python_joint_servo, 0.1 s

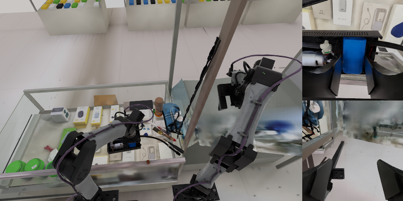R joints -36 98 123 -93 -16 -33, 273 -398 302, 47 2 -88, 2 -100 -1, 87. L joints -36 98 61 -39 -12 -39, 269 61 35, 32 3 -95, 9 -100 0, 42. Camera -118 -30 861, 63 -3 -77, -8 -100 -2
right.servo_j([-0.631, 1.706, 2.151, -1.622, -0.288, -0.582])
right.gripper.move(0.087)
left.servo_j([-0.626, 1.706, 1.057, -0.674, -0.217, -0.688])
left.gripper.move(0.042)

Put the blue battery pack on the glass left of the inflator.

left.servo_j([-0.622, 1.679, 1.099, -0.736, -0.220, -0.688])
left.gripper.move(0.000)
